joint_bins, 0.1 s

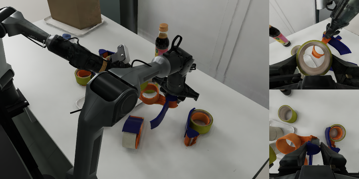R joints 6 111 -90 11 62 -17, 432 -223 142, 23 16 -96, 32 -94 -8, 40. L joints -55 107 -76 60 24 -70, 364 -85 174, 71 -38 -59, -54 -84 -11, 90. Camera -74 -582 749, 48 54 -69, 75 -66 0

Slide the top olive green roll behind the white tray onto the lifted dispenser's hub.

128 128 128 128 128 128 0 127 132 122 125 129 130 124
